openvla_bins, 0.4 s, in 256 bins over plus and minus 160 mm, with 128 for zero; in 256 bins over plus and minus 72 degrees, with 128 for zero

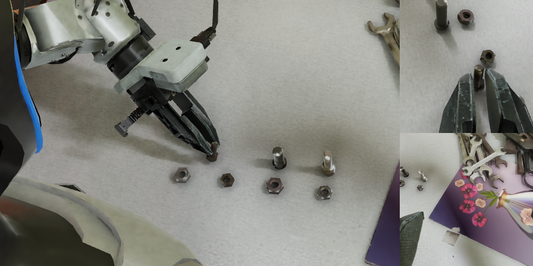R 222 73 508, 6 -42 91, 99 -10 -12, 82. L 8 11 781, 66 74 12, -63 64 -44, 7. Camera 701, -17 -49 -85

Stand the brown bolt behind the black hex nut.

128 128 128 128 128 128 255 135 136 136 128 138 123 0
